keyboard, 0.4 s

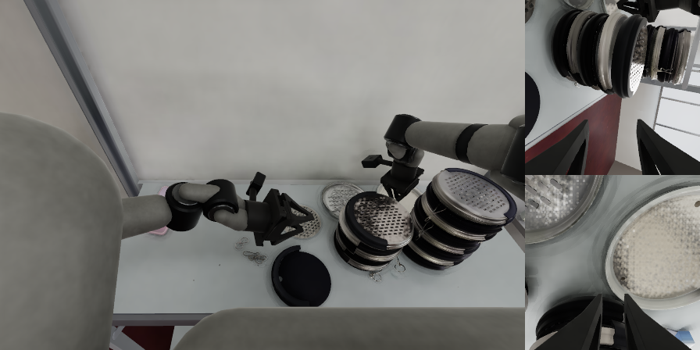R 391 557 471, 17 98 -9, 76 -7 65, 17. L 93 442 306, 90 40 17, 39 -91 10, 39. Base. Camera 618, 2 71 71, 100 -2 0

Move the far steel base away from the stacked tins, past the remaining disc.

R> d7 f18 s1 k1 l1 x1 L> r1
